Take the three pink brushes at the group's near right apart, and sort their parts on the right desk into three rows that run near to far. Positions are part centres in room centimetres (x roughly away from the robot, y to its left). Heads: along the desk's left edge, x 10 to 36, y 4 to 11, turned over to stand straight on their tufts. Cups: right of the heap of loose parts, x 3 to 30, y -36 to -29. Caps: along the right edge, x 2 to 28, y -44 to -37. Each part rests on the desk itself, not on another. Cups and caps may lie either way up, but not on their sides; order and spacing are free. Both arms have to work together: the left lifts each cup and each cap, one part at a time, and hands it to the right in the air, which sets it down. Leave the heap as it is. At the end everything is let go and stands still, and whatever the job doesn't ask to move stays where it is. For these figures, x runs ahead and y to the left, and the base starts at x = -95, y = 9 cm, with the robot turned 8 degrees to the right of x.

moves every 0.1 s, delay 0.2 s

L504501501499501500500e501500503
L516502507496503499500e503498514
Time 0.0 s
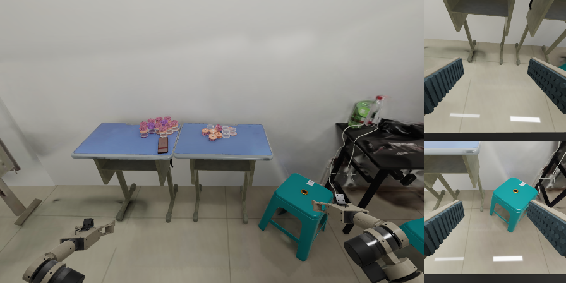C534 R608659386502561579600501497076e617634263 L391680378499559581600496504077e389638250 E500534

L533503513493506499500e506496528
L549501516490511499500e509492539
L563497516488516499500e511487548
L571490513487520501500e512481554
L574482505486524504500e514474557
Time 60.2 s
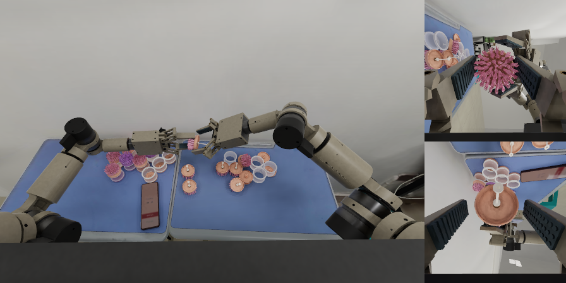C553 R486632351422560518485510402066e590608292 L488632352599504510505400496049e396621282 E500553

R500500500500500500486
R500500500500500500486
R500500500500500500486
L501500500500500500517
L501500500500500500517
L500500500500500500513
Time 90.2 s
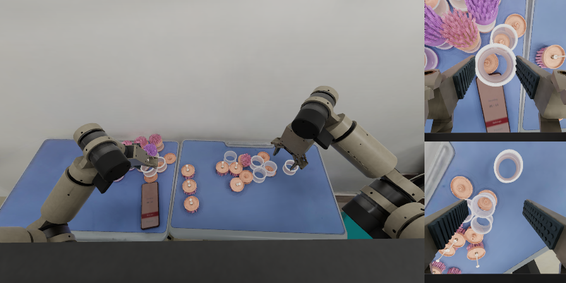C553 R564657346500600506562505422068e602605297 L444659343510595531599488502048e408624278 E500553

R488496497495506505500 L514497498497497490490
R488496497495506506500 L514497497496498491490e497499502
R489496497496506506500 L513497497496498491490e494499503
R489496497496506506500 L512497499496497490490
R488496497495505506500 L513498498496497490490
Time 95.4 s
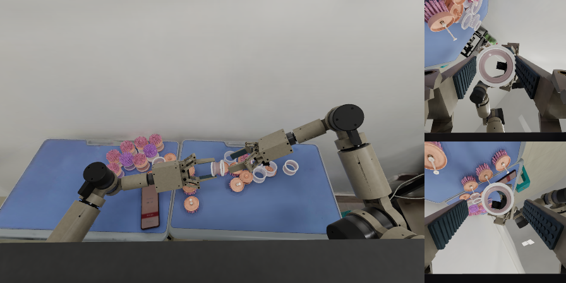C553 R512638333415552489485456412068e595619283 L504642332598502521489421560048e408633255 E500553

R489506497 Le488501503
R489506498e502499501
R493505499e506499502
R498504500
R499501500500499500465
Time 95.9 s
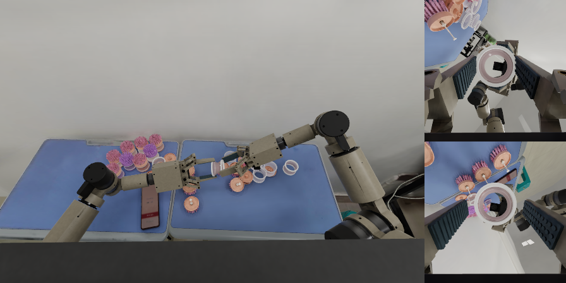C553 R507641332415551489485456411068e594619282 L504642332598502521489421560048e406633255 E500553

R500500500500499500465
R500500500500500500472
R500500500500500500486
R500500500500500500486
R500500500500500500486
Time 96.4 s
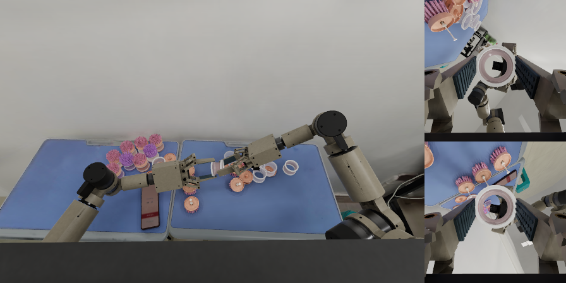C553 R507642331415552488486456411048e594619282 L504643332598502521489421560048e406633255 E500553

L500500500500500500517
L500500500500500500517
L500500500500500500513
hold
hold
hold
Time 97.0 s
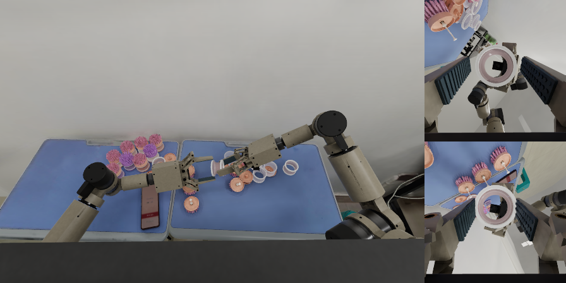C553 R507642331415552488486456411048e595619283 L504643332598502521489421560063e406633255 E500553

hold
R505497500 L495500500
R510495501501500499490 L491500499
R513498502503498497490 L489501499500499502500e486502498
R514501501504495496490 L489502500500499504500e485502498
R514501501504494495490 L490503500500500505500
R513502501504495495490 L490502501500500504500
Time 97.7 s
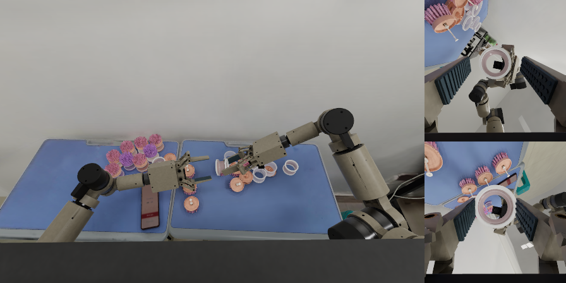C553 R511641332417554488487459410048e597618284 L500642332598504521490421560063e402634255 E500553

R512503501504495495490 L490503502500499506500
R513504500504494495490e509492510 L491504503499499508500
R514504500505494494490e509492510 L491504503499499509500
R514504501505494494490 L491503504500499509500
R512504501505494495490 L491503504500499508500
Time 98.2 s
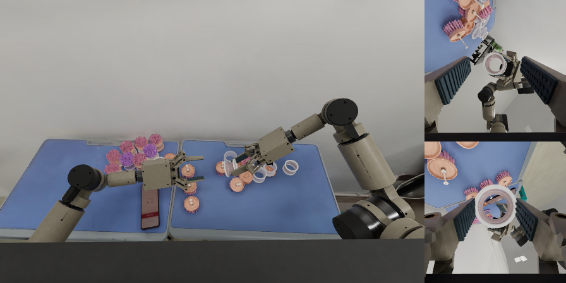C553 R519642332425564483494468405048e600614289 L495644333596518523500421561063e398634255 E500553

R513504501505494494490 L491504504500499509500
R514504500505493494490 L491504505500499510500
R513504501504494494490 L491503505499499509500
R513505501504494494490 L491503504499499509500
R513504501505493494490 L491503505500499509500
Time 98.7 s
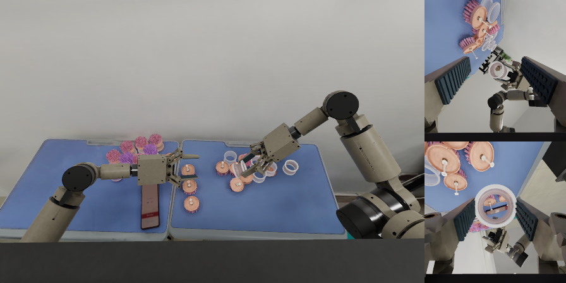C553 R525644332434573481501476403048e602611292 L490646335591533524511423562063e396634257 E500553

R513504500505494494490 L491503505500499509500
R513504500505494495490 L491504505500499509500
R513504501505494495490 L491503505500499509500
R514504501504494494490 L491503505500499509500
R514505500504494494490 L491503505500499509500
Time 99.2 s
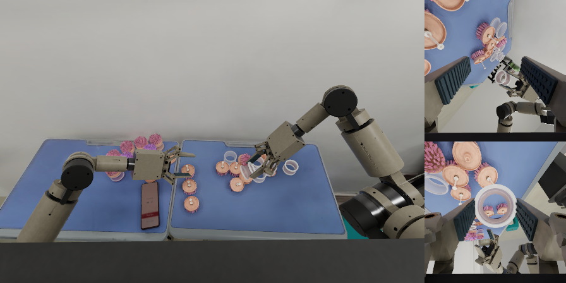C553 R533647333445582481512485402048e603608295 L484649338583550525525427564063e396632262 E500553

R513504501505494495490 L492503504499499509500
R513504501505494494490 L492503505499499509500
R513504501505494494490 L491503505500499509500
R513504500505493494490 L491503505500499510500
R513504500504494494490 L491503505500499509500
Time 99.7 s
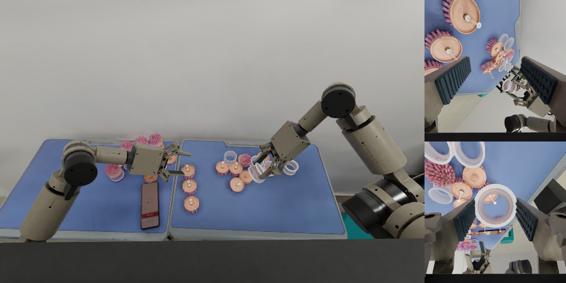C553 R540649333456588483521491403048e604606296 L480651340573563526535433565063e397630268 E500553

R513504501504494495490 L491502505500499509500
R513504501505493495490e497502498 L491503505499498509500
R514505501505494494490e496503498 L492503505499499509500
R512504500504494495490 L492503505500499509500
R513504500504494494490 L491503505500499509500
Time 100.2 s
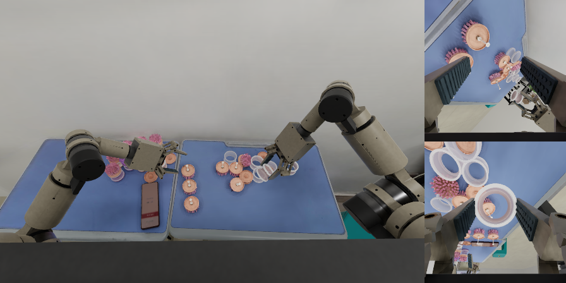C553 R547651333468594486532497405048e605606296 L474652342560575527545441567063e399627274 E500553

R513504500505494494490 L491503504499499509500
R513504500505493494490 L491503505500499509500
R513505501504494494490 L491503505500499509500
R513505501505494495490 L491503505499499509500e510492510
R514504500505493495490 L491503505500499509500
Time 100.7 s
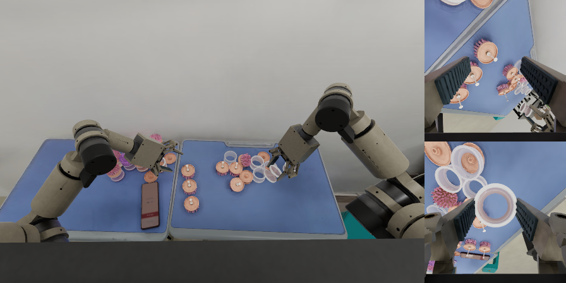C553 R554653334479597492543501410048e606606296 L469654344545585527553450569063e402623281 E500553

R514504500504494494490 L492502505500499510500
R513504500504494494490e499505496 L492503505499499509500
R513504500505494494490e500506495 L492502505499499509500
R512504500505494495490 L490503505500499510500
R514505500504493494490 L491503505500499509500
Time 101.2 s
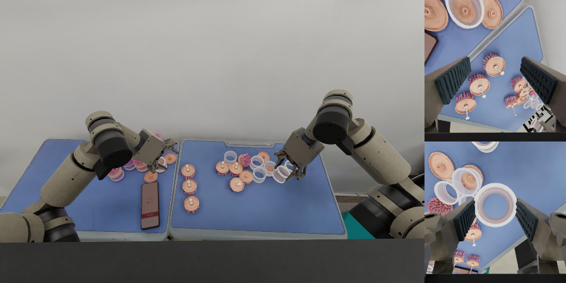C553 R561656334491600499554504416048e608608294 L464656347529592526559461571063e406618286 E500553

R513505500504494494490 L491503504499499509500
R513504501505494494490 L491502505499499509500
R514504501505494494490 L491503505500499509500
R514505500504494494490 L491503505500499509500
R513505500504494495490 L491503505499499509500
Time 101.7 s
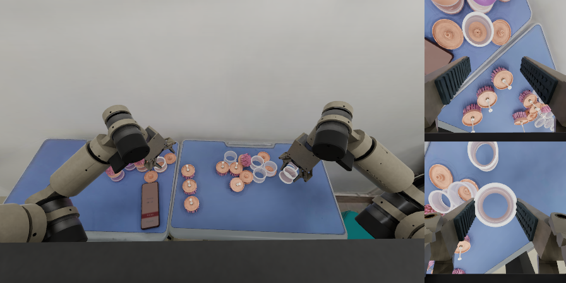C553 R569658335502600509565505424048e611610292 L458658349510596525564474573063e410612291 E500553

R512505500505493495490 L491503505499499509500
R512506500505493494490 L491502505500499509500
R513507500504494494490 L491502505500499510500
R512507500504494494490 L491503504500499509500
R509508500504495495490 L492502504500499508500
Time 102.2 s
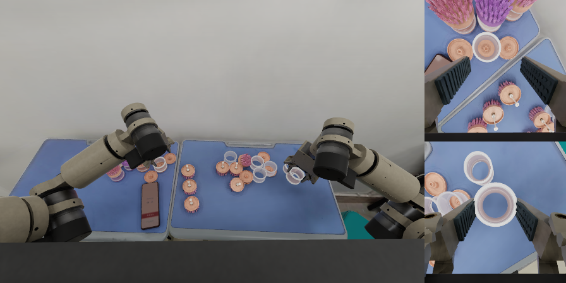C553 R575661335510598517573505432048e615612290 L453660352494597524566486574063e414608294 E500553

R507510500503495496490 L492502504499499508500
R507509500503495496490 L493502504499499508500
R506508500503496496490 L494502504500499507500
R505508500502497497490 L495501503500499506500
R504506499502498498490 L496501502500500504500
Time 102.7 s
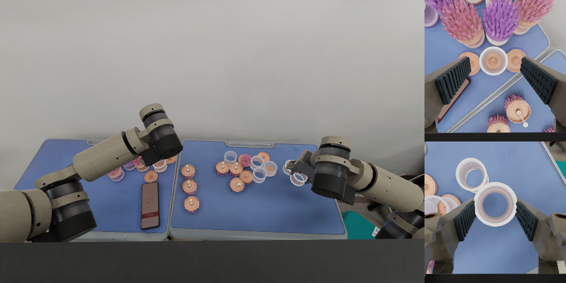C553 R580665335516595525579503439048e619614287 L449661354478595523565497576063e419603297 E500553

R502505499501498498490
R501506500
R501506500501499499490
R500505500501499498490
R500505499
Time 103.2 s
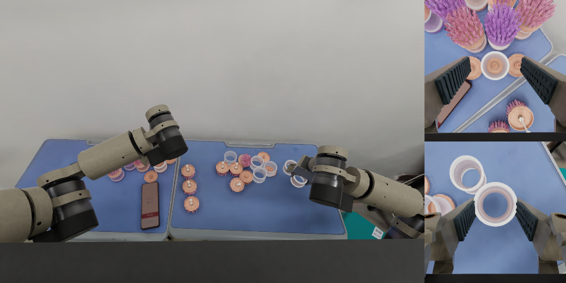C553 R581669335519594529582501443048e620615285 L448661354474594523565500576063e420601297 E500553

R500504500501499499490
R501504500
R501504499
R500503500501499499490
R500503500
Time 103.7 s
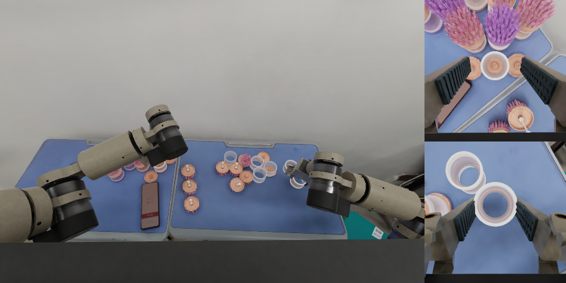C553 R581671335520593530583501444048e621615284 L448661354474594523565500576063e420601297 E500553

R500503499
R501503500
R501502500500499500490
R500502500
R500503500
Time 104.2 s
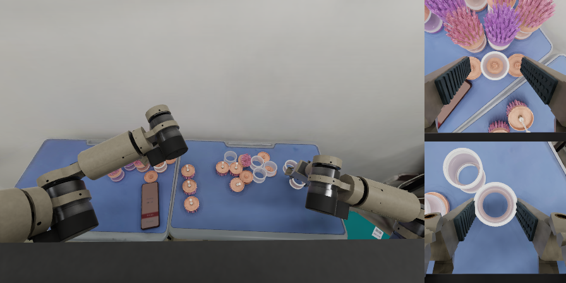C553 R581672335520593531583501445048e621616283 L448661354474594523565500576063e420601297 E500553

R500503499501499499490
R501502499
R500502500
R500503500
R500503500500500499490
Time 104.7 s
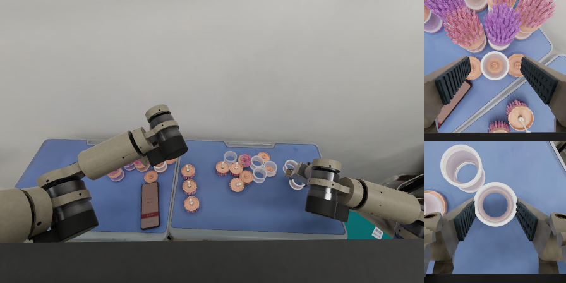C553 R581673335520592532584500446048e621616283 L448661354474594523565500576063e420601297 E500553

hold
hold
hold
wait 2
R501500500500500500516 L500505499
R501500500500500500516 L500511499
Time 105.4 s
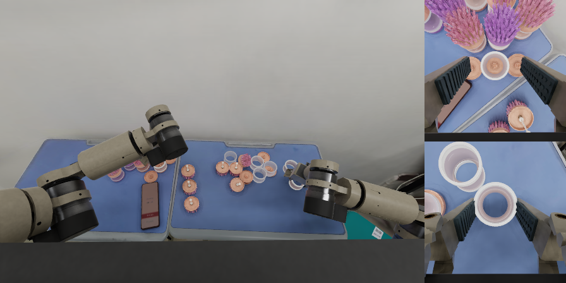C553 R581674335521592532584500446048e621616283 L448661354474594523565500576063e420601297 E500553

R500500500500500500514 L500514499
L500514499
L500513499
R500494499 L500513499
R499489499500500501500 L500513500
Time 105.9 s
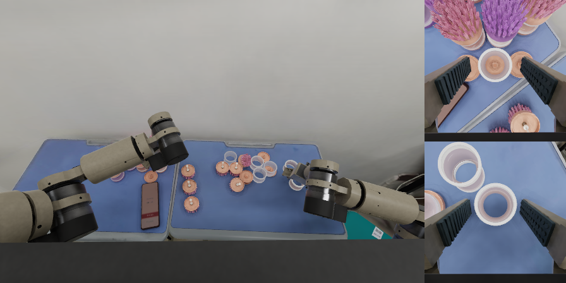C553 R581674335521592532584500446063e621616283 L448667354474594523566500576063e420603296 E500553

R499488499499501501500 L499510500
R499488499 L500506499
R498487500499501502507 L500503500499499500470e505502496
R499487499499501502507 L500501500499499500470
R496488499498503502505 L501501499500500500479
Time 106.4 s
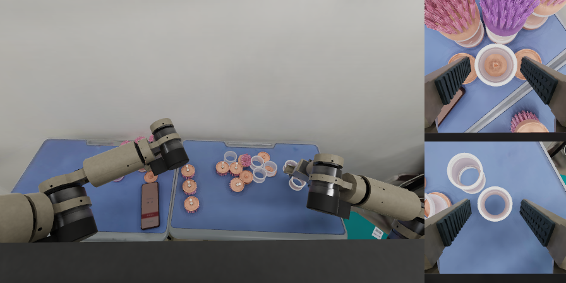C553 R581669335521593531583500445063e620615285 L448672354473594523565500576059e420604295 E500553

R493488499497504504500 L500500500500500500486
R492488500497504504500 L500500499500500500486
R494491500498504503500 L500500500500500500486
R492493500497504504500 L500494500
R489494499496505506500 L500488500500500499490
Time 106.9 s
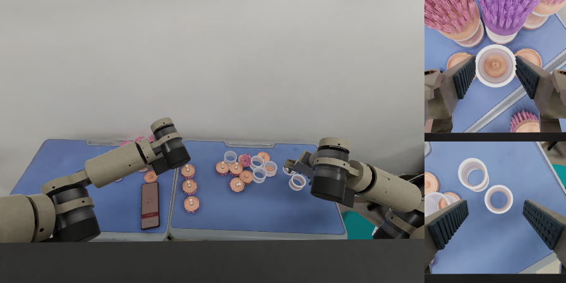C553 R578662334517595526580502440069e617613288 L448672354473594522565501576048e422605294 E500553

R488494499496506506500 L500487500
R489495500496506505500 L500487500500500499490
R488495500495506506500 L501486500
R487496500495507506500 L501486500500500498490
R488496500495507506500 L501487500
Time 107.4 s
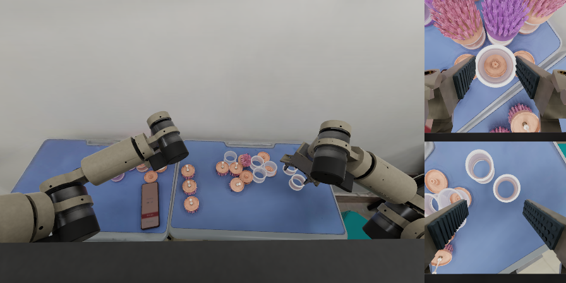C553 R573659334510598517573504432069e613611290 L448666354474594522565500576048e421604295 E500553

R488496499495506506500 L503488499500500496490
R487496500495506506500 L507489498501501493490
R487496500496506506500 L507490497501501493490
R488496500496506506500 L509493496500501491490
R488496500495507506500 L511495495500501489490
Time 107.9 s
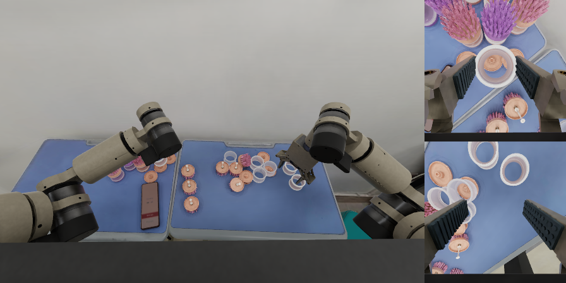C553 R566657334500600506563505423069e609610293 L450659353482596523566494575048e419605295 E500553

R488496500495507506500 L511495495501501490490
R487496499495506506500 L512497495501501490490e486508498
R487496499495506506500 L513498494500502489490e484508498
R487496500495506506500 L511498495501502489490
R488496500495506506500 L512498495501501489490
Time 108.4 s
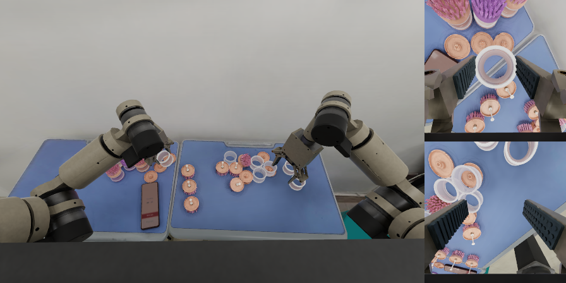C553 R559655333489599498553504415069e606608294 L457657351502597525565480573048e413609293 E500553

R488496500496507506500 L513499494500501489490
R487496500496507506500 L513498494500501489490
R487496500495506506500 L512498494501501489490
R488496500495506506500e491501500 L512499495501501488490
R488496500495506506500e491502499 L512499495500501489490e487510491
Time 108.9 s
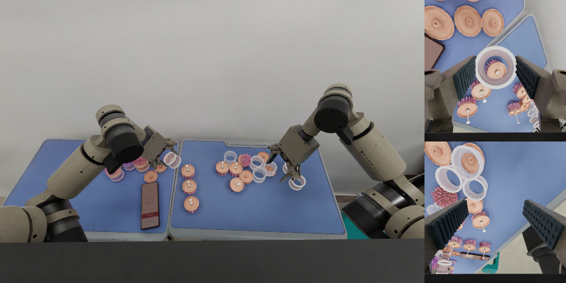C553 R553653333477597491541501409069e604607295 L464655348523594526561465571048e408615289 E500553

R487497499495506506500 L512498494500501489490e488509492
R487496499495506506500 L512498494501502489490
R487496499495506506500 L512499494501502489490
R488496500495507506500 L511499494500501489490
R488496500495507506500 L512498494500501489490
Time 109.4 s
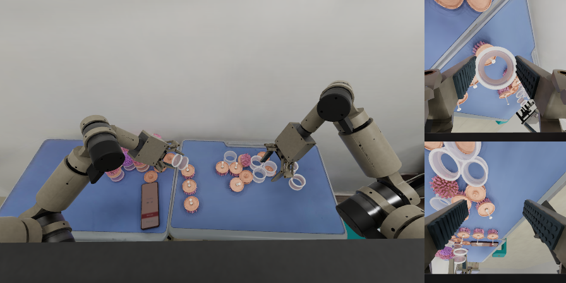C553 R545651333464592485529496404069e601608295 L472654345546585527553450568048e403622282 E500553

R487496500496506506500 L512498495500501489490
R487496500496506506500 L512498494500501489490
R488496499495506506500 L512498494501501489490
R488496499495506506500 L512499494501501489490
R488496500495506506500 L512499494500501489490
